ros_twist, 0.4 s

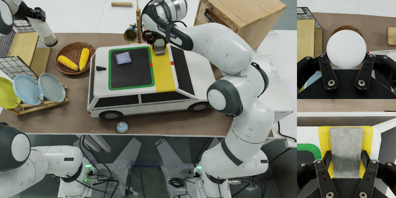R 588 -81 251, -1 -1 -100, 11 -99 1, 62. L 557 472 450, 57 3 -82, 5 -100 0, 62. Camera -130 -46 979, 48 2 -88, 1 -100 -2

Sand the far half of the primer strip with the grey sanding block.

right_twist: {linear: {x: -0.001, y: 0.000, z: 0.006}, angular: {x: 0.01, y: 0.00, z: 0.00}}
right_gripper: {position: 0.063}
left_twist: {linear: {x: 0.000, y: 0.000, z: 0.000}, angular: {x: 0.00, y: 0.00, z: 0.00}}
left_gripper: {position: 0.022}
